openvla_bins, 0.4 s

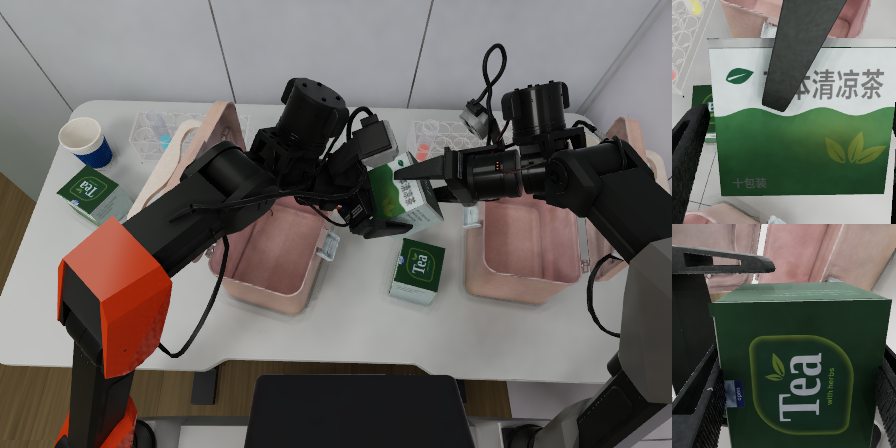R 106 -50 621, -86 7 51, 51 30 81, 69. L 76 -41 610, 84 7 54, 21 87 -44, 100. Camera 776, 2 -46 -89

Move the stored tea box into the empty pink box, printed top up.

128 128 128 128 128 128 166 99 127 106 128 128 128 254
